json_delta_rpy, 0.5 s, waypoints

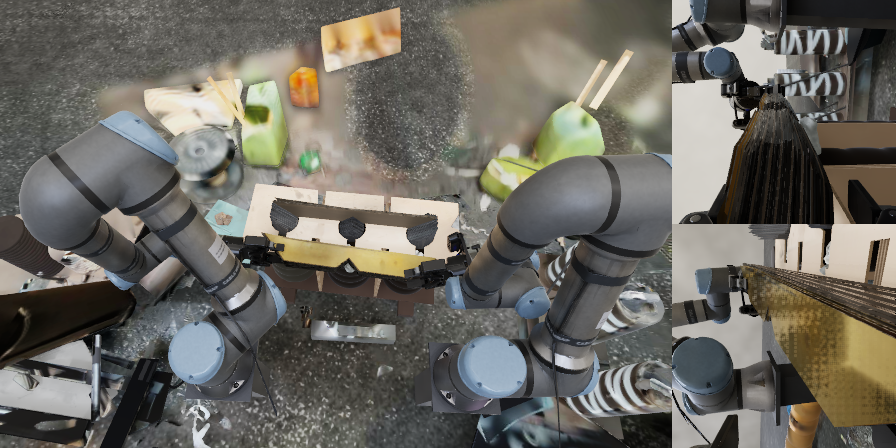R 227 -157 69, -16 96 -23, 2 -23 -97, 88. L 298 174 41, -2 -100 -8, -3 8 -100, 79. Camera -122 1 1061, 45 3 -89, 5 -100 -1

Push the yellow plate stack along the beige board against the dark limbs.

{"right": {"position": {"x": 23.5, "y": -1.7, "z": 2.3}, "rotation": {"roll": -0.1, "pitch": -0.5, "yaw": -3.1}}, "left": {"position": {"x": 0.0, "y": -2.3, "z": 2.4}, "rotation": {"roll": -0.1, "pitch": -0.1, "yaw": 2.8}, "grip": 0.45}}
